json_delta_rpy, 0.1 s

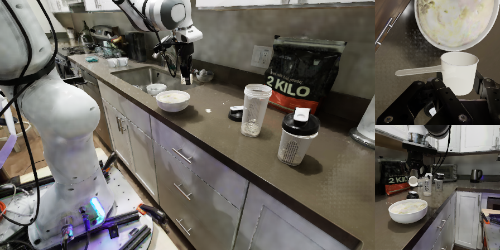R 509 124 163, 19 1 -98, 76 63 16, 45. Camera -23 -491 408, 56 66 -50, 76 -65 0

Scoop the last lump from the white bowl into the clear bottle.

{"arm": {"position": {"x": -1.1, "y": 3.9, "z": -1.9}, "rotation": {"roll": 0.1, "pitch": 0.7, "yaw": -1.9}, "grip": 0.06}}
